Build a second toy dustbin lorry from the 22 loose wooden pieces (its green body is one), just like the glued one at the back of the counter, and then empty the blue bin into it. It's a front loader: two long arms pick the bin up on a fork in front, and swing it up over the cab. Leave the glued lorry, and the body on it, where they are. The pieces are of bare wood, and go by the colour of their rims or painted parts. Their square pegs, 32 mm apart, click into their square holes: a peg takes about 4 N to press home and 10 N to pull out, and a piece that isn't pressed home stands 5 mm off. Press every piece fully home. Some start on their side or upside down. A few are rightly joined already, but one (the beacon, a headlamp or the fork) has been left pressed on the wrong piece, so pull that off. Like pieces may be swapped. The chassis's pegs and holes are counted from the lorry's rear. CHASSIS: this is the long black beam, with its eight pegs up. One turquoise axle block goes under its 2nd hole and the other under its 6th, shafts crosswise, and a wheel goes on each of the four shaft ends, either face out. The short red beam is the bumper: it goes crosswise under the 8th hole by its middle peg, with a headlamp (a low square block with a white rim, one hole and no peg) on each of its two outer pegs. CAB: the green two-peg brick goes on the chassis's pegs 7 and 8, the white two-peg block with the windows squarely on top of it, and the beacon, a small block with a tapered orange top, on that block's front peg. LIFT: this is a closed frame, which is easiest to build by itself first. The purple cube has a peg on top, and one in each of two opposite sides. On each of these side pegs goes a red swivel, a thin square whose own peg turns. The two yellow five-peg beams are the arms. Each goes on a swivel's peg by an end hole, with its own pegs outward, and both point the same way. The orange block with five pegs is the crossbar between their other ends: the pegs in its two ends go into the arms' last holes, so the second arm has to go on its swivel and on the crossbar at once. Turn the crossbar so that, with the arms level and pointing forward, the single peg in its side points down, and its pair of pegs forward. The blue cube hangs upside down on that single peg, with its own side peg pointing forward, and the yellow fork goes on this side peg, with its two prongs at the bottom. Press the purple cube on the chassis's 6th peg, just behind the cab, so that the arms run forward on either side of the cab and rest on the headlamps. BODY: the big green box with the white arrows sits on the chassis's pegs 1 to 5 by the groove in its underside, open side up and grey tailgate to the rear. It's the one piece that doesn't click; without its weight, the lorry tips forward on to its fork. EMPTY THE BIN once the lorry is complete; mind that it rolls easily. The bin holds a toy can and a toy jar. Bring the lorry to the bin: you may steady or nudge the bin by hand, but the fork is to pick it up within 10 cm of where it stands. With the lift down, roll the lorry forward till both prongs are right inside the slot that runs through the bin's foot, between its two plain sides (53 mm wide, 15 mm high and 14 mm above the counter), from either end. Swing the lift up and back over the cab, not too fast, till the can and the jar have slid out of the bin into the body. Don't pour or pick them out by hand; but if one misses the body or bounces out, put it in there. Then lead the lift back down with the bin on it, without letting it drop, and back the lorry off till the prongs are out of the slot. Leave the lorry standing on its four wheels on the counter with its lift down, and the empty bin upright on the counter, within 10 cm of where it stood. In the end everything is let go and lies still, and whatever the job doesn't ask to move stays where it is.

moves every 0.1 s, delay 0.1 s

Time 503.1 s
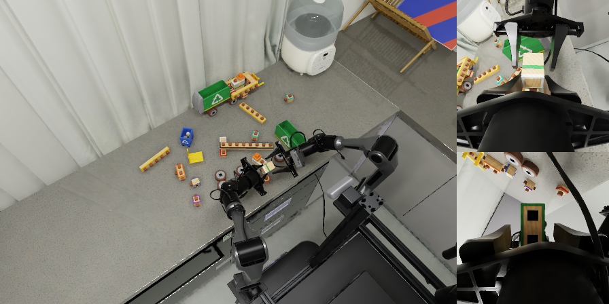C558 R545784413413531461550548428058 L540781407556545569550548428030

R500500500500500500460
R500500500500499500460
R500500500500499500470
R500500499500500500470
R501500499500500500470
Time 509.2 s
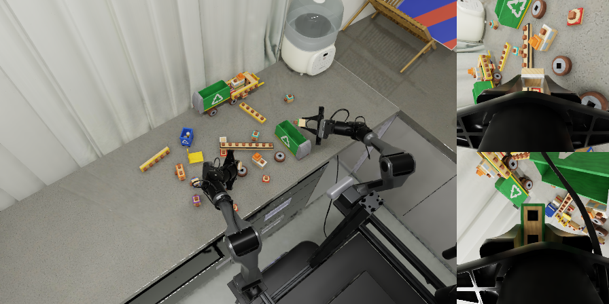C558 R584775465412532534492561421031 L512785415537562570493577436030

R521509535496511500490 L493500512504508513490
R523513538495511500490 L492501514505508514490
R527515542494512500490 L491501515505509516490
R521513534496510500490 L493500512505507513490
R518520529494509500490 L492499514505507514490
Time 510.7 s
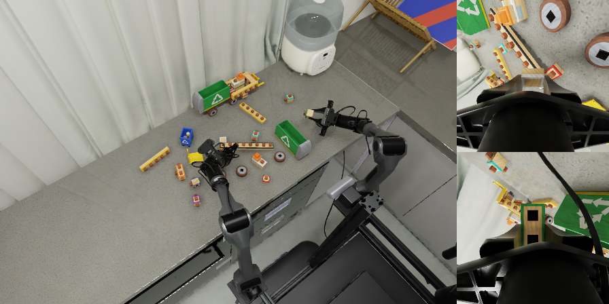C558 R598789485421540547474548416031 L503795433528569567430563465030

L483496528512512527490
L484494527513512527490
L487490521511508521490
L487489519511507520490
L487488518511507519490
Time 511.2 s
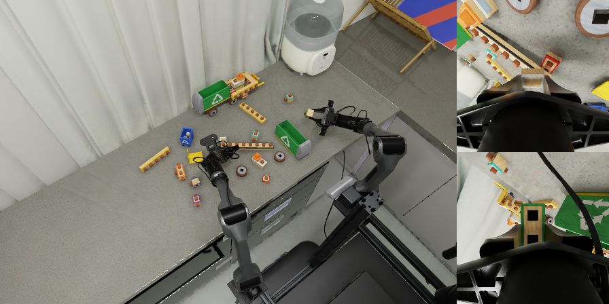C558 R598789485421540547474548416031 L500801440523570568413546482030

L487487518511507519490
L489485516510505516490
L490483514510504515490
L490483513510504516490
L490485513510505517490
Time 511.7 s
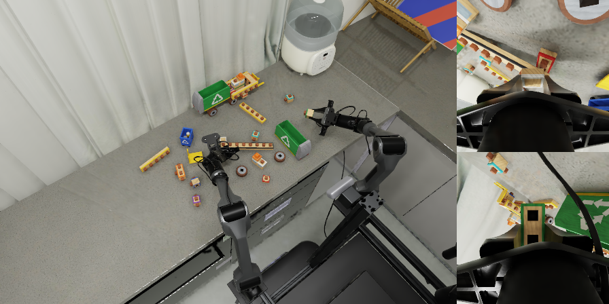C558 R598789485421540547474548416031 L499803443521569569407537491030

L491487512510505517490
L491487511509505515490
L492486509508503512490
L493483507507501509490
L493481507507499507490
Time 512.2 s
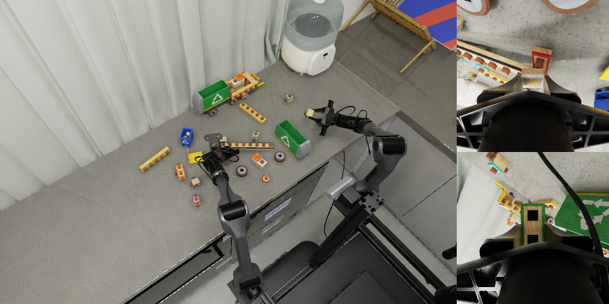C558 R598789485421540547474548416031 L498805445519569570404528499030

L493480507507499507490
L493481507507499507490
L494482505506499506490
L496486503504500504490
L497491501502500503490
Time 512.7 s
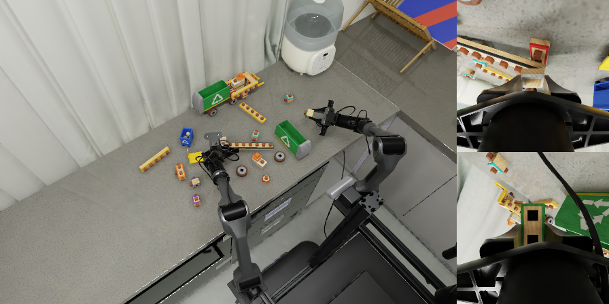C558 R598789485421540547474548416031 L497802446515566573403524499030

L498496500
L499498501
hold
hold
hold
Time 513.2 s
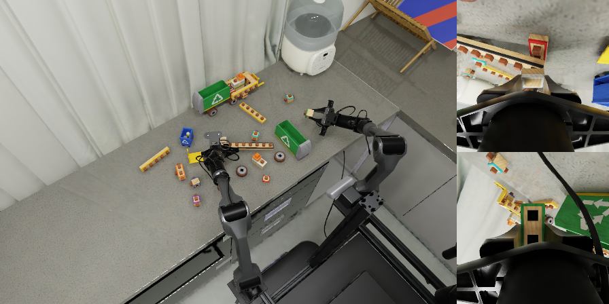C558 R598789485421540547474548416031 L496801446515566574402522500030

hold
L499506501
L498513501
L498516500
L499520499
L499521499
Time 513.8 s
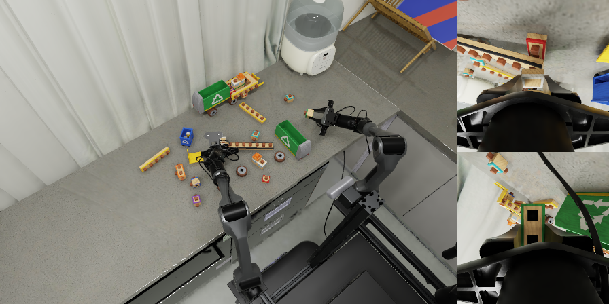C558 R598789485421540547474548416031 L496803447514565575402520500030

L499520499
L499517498
L499516498
L499516498
L499517498
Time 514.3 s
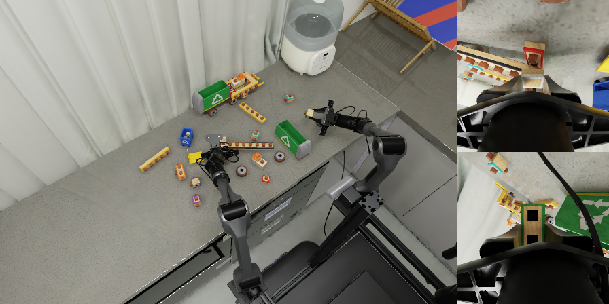C558 R598789485421540547474548416031 L496806447514565575402520500030

L499515497
L499513497498500498490
L500513496497500498490
L500512496497500498490
L500513496497500498490
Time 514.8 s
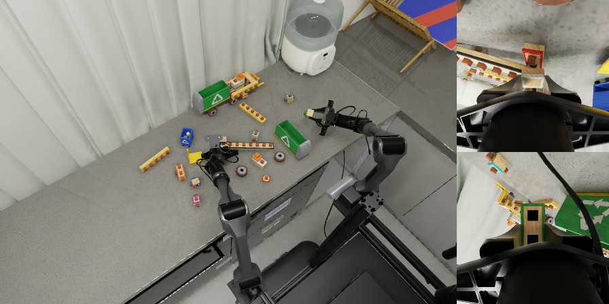C558 R598789485421540547474548416031 L496807448514564576402520501030

L500513496497500498490
L500511496497500498490
L500505498
hold
hold
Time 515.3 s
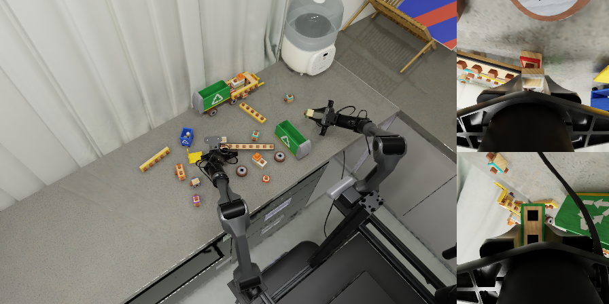C558 R598789485421540547474548416031 L495810447514565574402521499030

L502500499
hold
hold
hold
hold
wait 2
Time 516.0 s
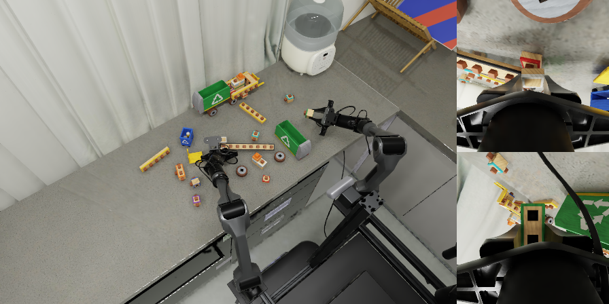C558 R598789485421540547474548416031 L495810447515566574403522499030

L502500502
L503500503
L504500504
L505500505
L505500506
L506500506
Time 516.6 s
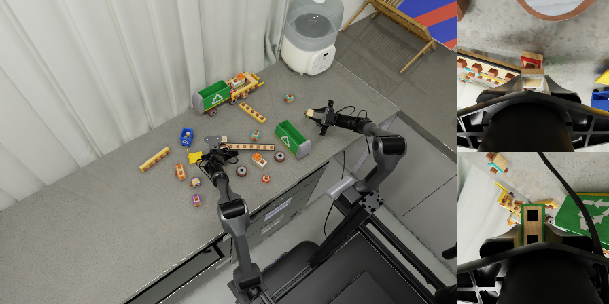C558 R598789485421540547474548416031 L496810448515566574403523499030

L505501505
L503501503
L503502503497500505490
L503502504492500509490
L504502504489499512490
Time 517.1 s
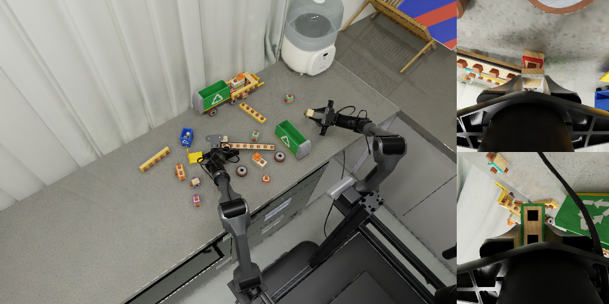C558 R598789485421540547474548416031 L497809449512569572402519499030

L504503503488499513490
L502504503487499514490
L502504503487499514490
L501505503487498514490
L501506502487498514490
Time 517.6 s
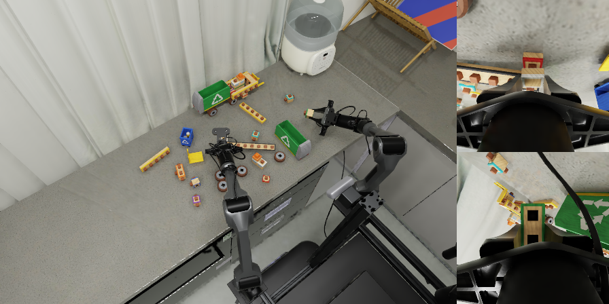C558 R598789485421540547474548416031 L498809449499582557400502496030

L500506502492495510490
L498507501496492506490
L496507500499502504490
L494507500499513504490
L493508499499510505490
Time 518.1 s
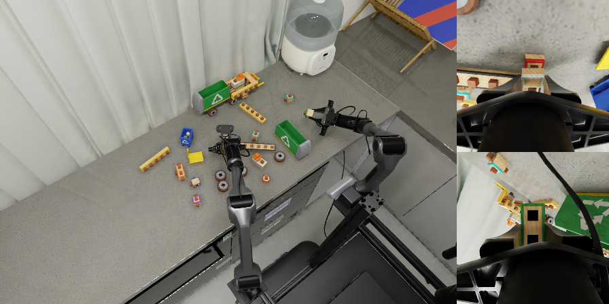C558 R598789485421540547474548416031 L499809449494586551400496497030

L494508499499501504490
L495509499500496503490
L495507501501497503490
L495507501500500503490
L495507501500501503490
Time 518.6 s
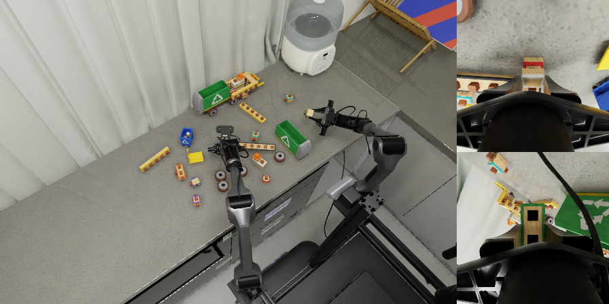C558 R598789485421540547474548416031 L499810449494586551400496495030

L495507501500501504490
L495507501500501504490
L495507501500501503490
L495507501500501503490
L495506501500501503490
L496506500
L497506499
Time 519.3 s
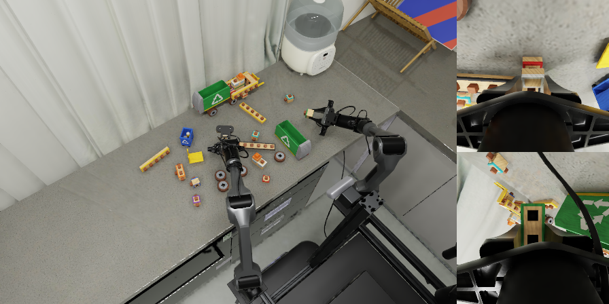C558 R598789485421540547474548416031 L498810450492585552400494495030

L498506498
L498506498
L498505498
L498505498
L498505498
L499505498
L500505498
L499505498
L499505498
L499505498
L500505498
L500505498
L500514494495497500490
L499524489492494499490
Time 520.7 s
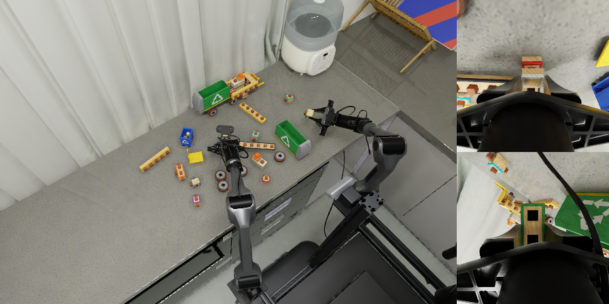C558 R598789485421540547474548416031 L498810450492585552400493496030

L499530486490492498490
L499536482488490498490
L499535483488496495490
L499534483488502493490
L501534483490507498490
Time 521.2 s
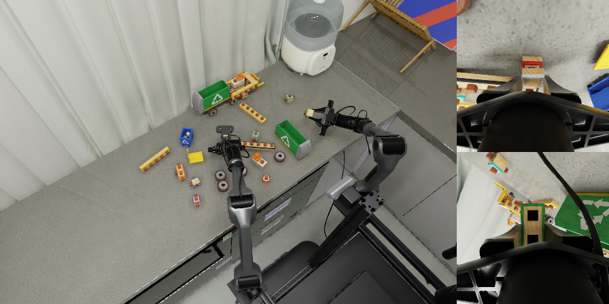C558 R598789485421540547474548416031 L498810450490585552401494490030

L501535482492509503490
L502534483486509503490
L501533485479509501490
L501533484482503498490
L501533482489496495490
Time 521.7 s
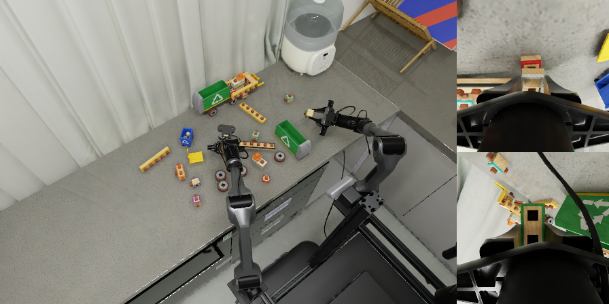C558 R598789485421540547474548416031 L498810451492586551401489503030

L500534481491492495490
L500534481490490495490
L501523488493494496490
L501513493496498498490
L500511495497500500490
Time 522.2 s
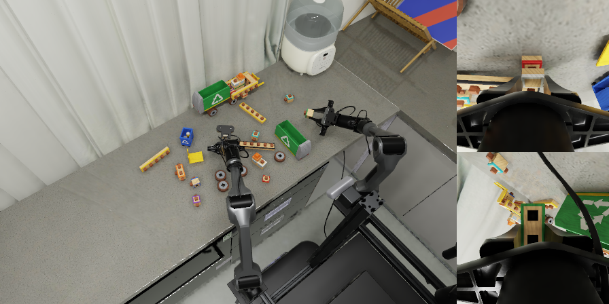C558 R598789485421540547474548416031 L498810450491584553400493495030

L500508497498500500490
L500509497
L500509496
L500509496
L500509496
L500509496
L500509496
L499509496
L499509496
L500509496
L500509496
L500508496
L500508496
L500508497
L501517491494497499490
L501525486491493498490
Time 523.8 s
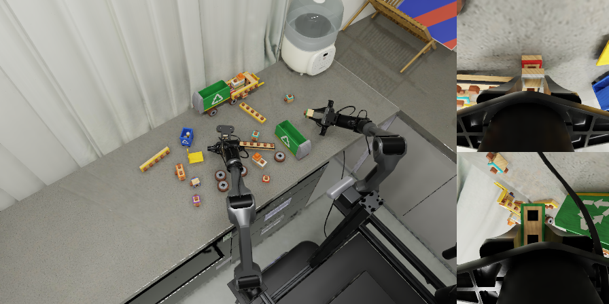C558 R598789485421540547474548416031 L498810450491584553400492494030

L500532482488490498490
L500540477485488497490
L499538479486496494490
L499537480486504491490
L500537479488510498490
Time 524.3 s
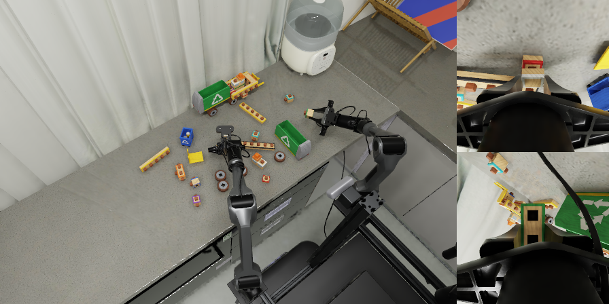C558 R598789485421540547474548416031 L498810450490584553401495489030

L501536479491512505490
L502537480484512505490
L501537481475511502490
L501537480479503498490
L501537479487495495490
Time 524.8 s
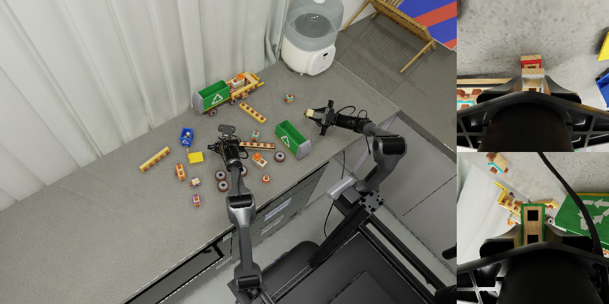C558 R598789485421540547474548416031 L498810451493586551401489504030

L500537478490490494490
L500537479490488495490
L500525486492493497490
L500513493496498498490
L500510496497501499490
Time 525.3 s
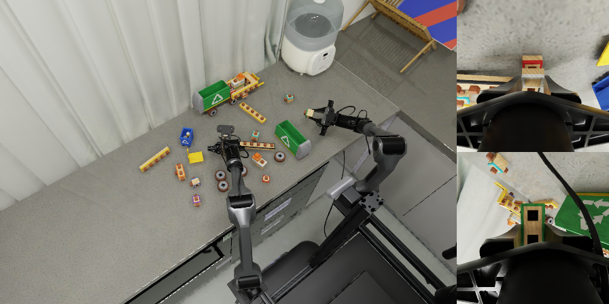C558 R598789485421540547474548416031 L498810450491584553400493495030

L499507497499501500490
L499508497
L500508497
L499508496497499499490
L499507496497499499490
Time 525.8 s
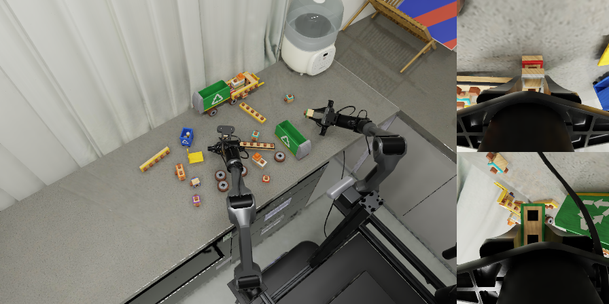C558 R598789485421540547474548416031 L498812450491584553400492496030

L500502497
L500502497
L500502497
L500502497
L500502497
L500502497
L500502497
L500502497
L500502497
L500502497
L500502497498499499522
L500501497498500499522
L500501498499500499517
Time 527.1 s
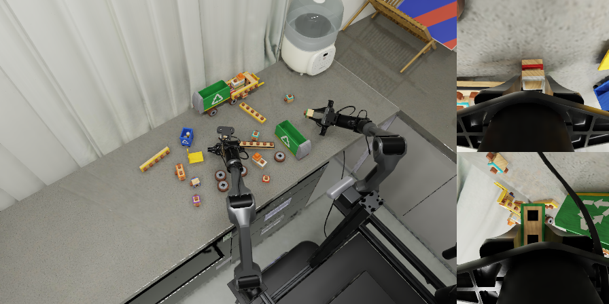C558 R598789485421540547474548416031 L498818447492588546400493496049

L501483506505500500500
L501481507506501501500
L500482507506501501500
L500483507506501500500
L500485507505500500500
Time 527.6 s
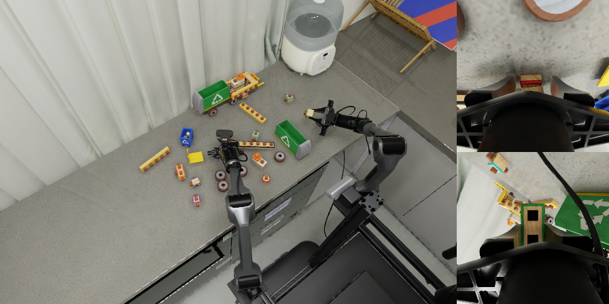C558 R598789485421540547474548416031 L497817447491588547400493495051

L501489506504500500500
L502493504
L501494504
L502496503
L502498502
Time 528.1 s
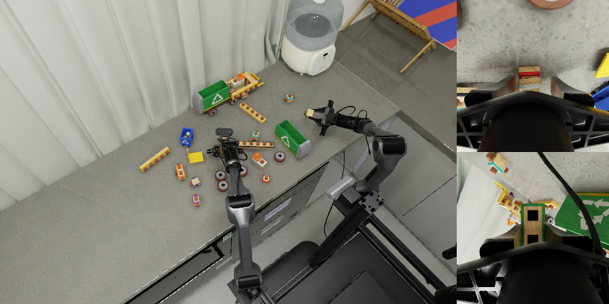C558 R598789485421540547474548416031 L497814449491586550400493495051

L502499501
hold
L502489497500500500533
L502479493500500500533
L503467489500501500518
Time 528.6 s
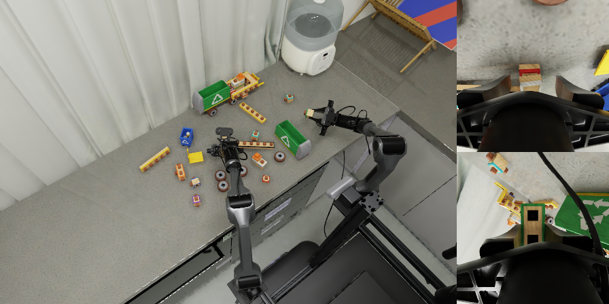C558 R598789485421540547474548416031 L497811449491585551400493495081

L503462485499502500500
L510463484501509498500
L517466484503515497500
L523478484505519496500
L526491485505520496500
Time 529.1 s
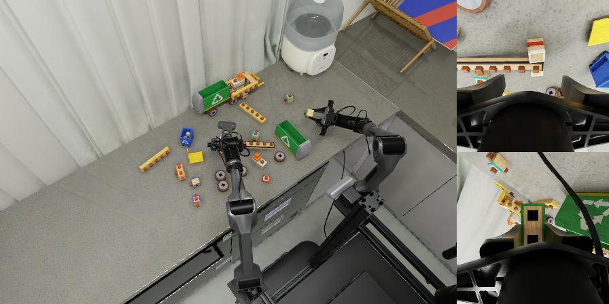C558 R598789485421540547474548416031 L503793444501582557400495508083

L528502488506521495500
L530507491507521495500
L530511492507520495500
L531513493507519494500
L530516493507519494500
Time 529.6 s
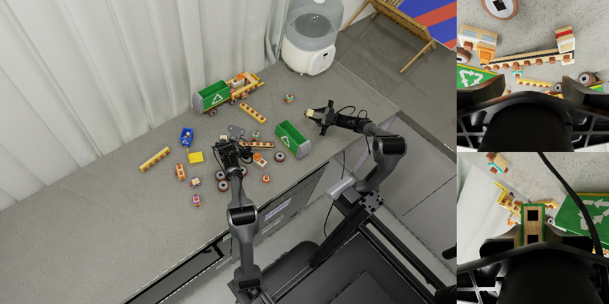C558 R598789485421540547474548416031 L515792440523574563407498537083

L528518493506518494500
L519515496503512495500
L517516496502510494500
L516518496502509493500
L516520495501510493500
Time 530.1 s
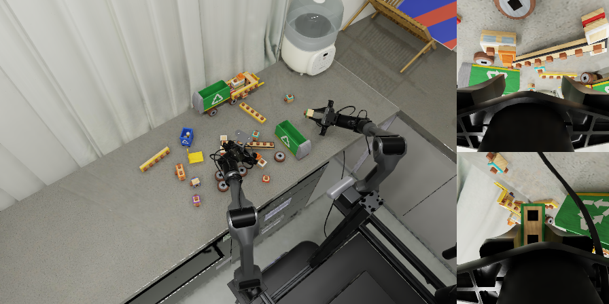C558 R598789485421540547474548416031 L523795438538568563416496555083

L512517496500507494500
L510518496499505494500
L510521496497505493500
L510523496497505493500
L510523495497506493500
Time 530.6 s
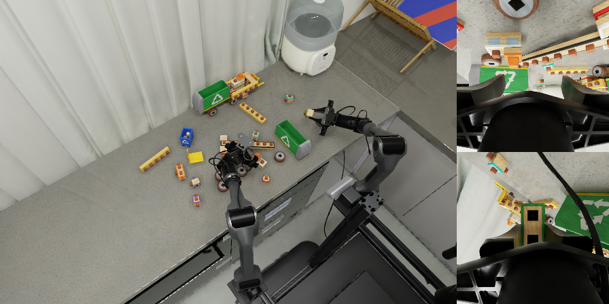C558 R598789485421540547474548416031 L525796438544564563421493561083

L511523494497506492500
L512523494497506492500
L511520494496505492500
L511517494495504492500
L510515494494503492500
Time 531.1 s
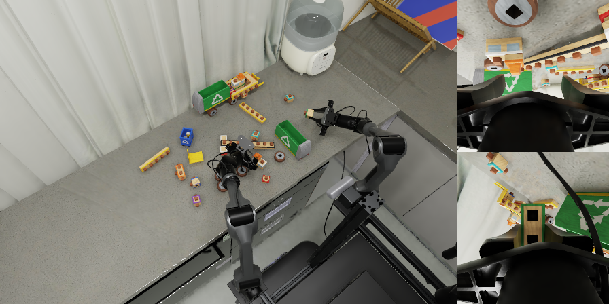C558 R598789485421540547474548416031 L526799438547562563424492565083

L510514494494502492500
L509513494495502492500
L509512494495502492500
L509511494495502494500
L507507495496502496500
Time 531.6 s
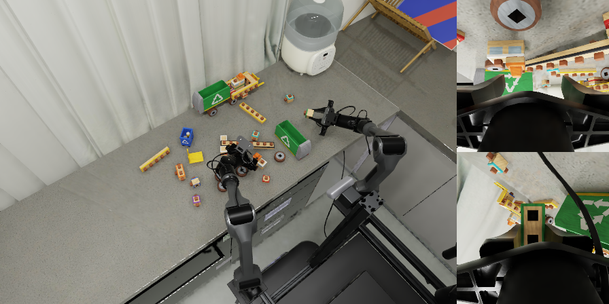C558 R598789485421540547474548416031 L527802438550562561424497565083

L505504497498501498500
L503501498
hold
hold
hold
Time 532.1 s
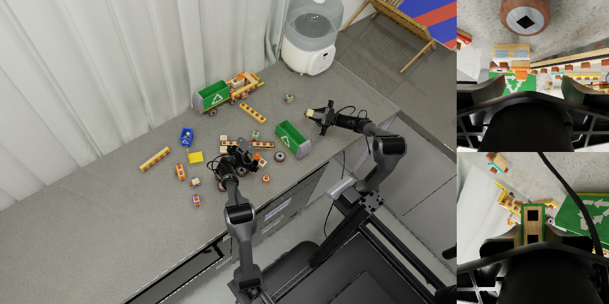C558 R598789485421540547474548416031 L528803437551562559425499566083

hold
L512502494
L522505488500501500500
L526510491
L524512497
L515515505
L509516508
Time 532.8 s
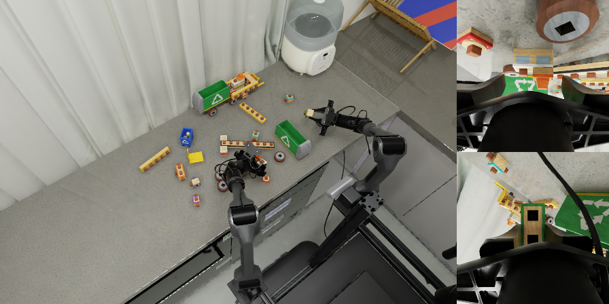C558 R598789485421540547474548416031 L538807433553562558426501567083

L504516509
L503516507
L502513506
L502511505
L502509504
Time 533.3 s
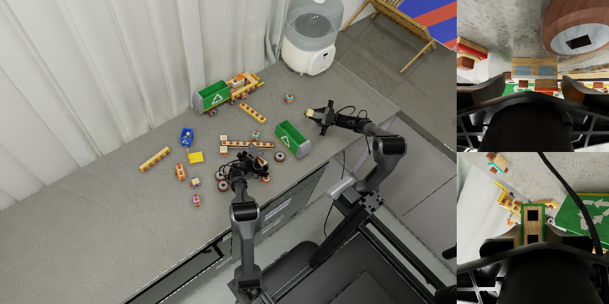C558 R598789485421540547474548416031 L539813436552562559425501566083

L502508505
L502507505
L502507505
L502503504
L501500504
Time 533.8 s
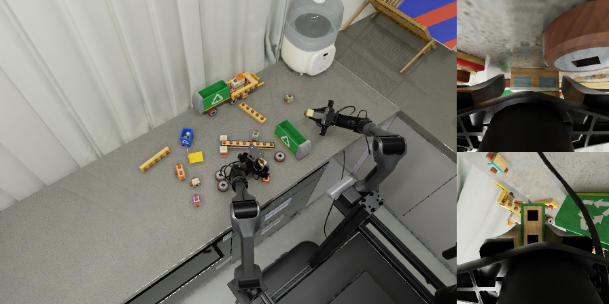C558 R598789485421540547474548416031 L540817437552562559424502565083

L500498503
L500498503
L500498503
L500498503
L500497503
L500497502
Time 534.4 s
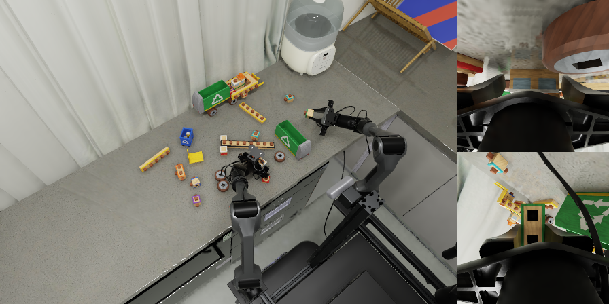C558 R598789485421540547474548416031 L540817437552562559425500566083

hold
hold
hold
L500500499500501500460
L500500499500501500460
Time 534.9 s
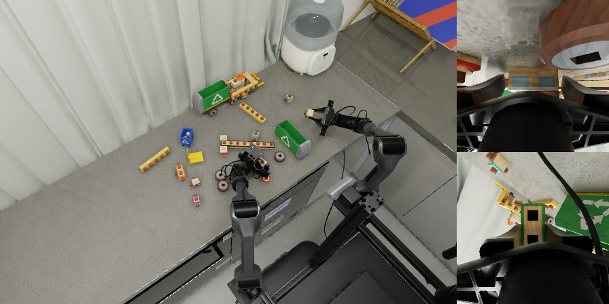C558 R598789485421540547474548416031 L540816438552562559425500566068

L500500500500501500460
L500500500500500499460
L500500499500500499460
L500500499500500499460
hold
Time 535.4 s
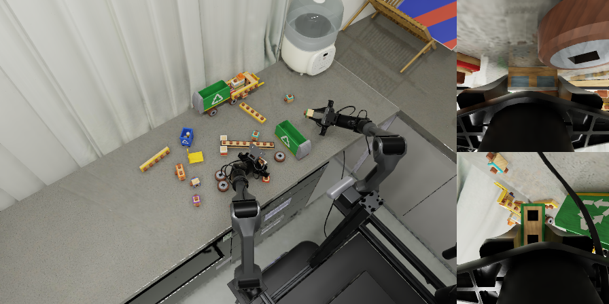C558 R598789485421540547474548416031 L540816438552562559425499567063

hold
hold
hold
hold
hold
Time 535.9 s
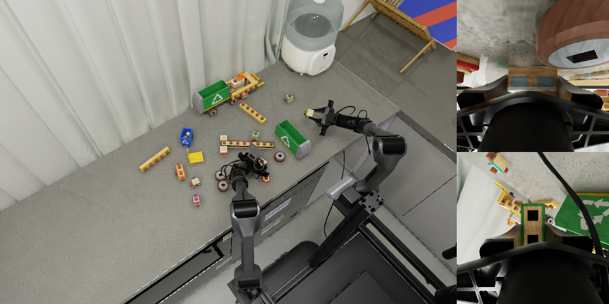C558 R598789485421540547474548416031 L540816438552561559425499566063

hold
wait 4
R503497487507498496490 L500488500
R507494473513496492490 L500477500
R502492466517494491490 L491466500500497500490
R495490466517492492490 L481457502502495501490
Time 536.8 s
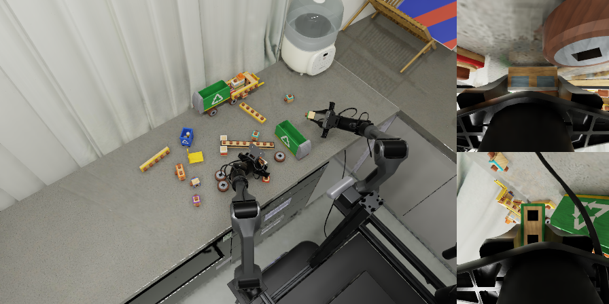C558 R599788478422540549481560422031 L540811437552562558425502566063

R491492472514492494490 L477460503502494501490
R488492474512491495490 L468467504502493502490
R486493475512491495490 L462473504502492502490
R485493474512491495490 L457476504502491502490
R483494474511490496490 L455478504502491502490
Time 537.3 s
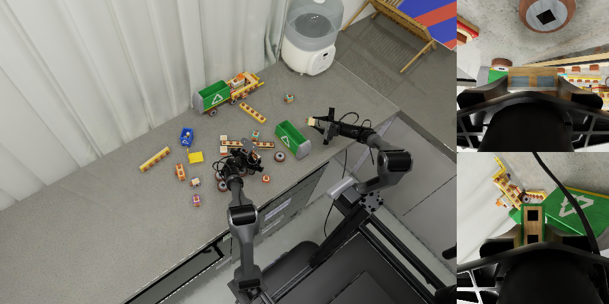C558 R595784468420537547496575434031 L527801436547562562419502559063

R483494475511490496490 L454479505503490502490
R483494476511490496490 L454480505503490502490
R483494476511489497490 L453481505503489502490
R482494476511489497490 L452482505503488502490
R483495478510490497490 L455483505503488502490
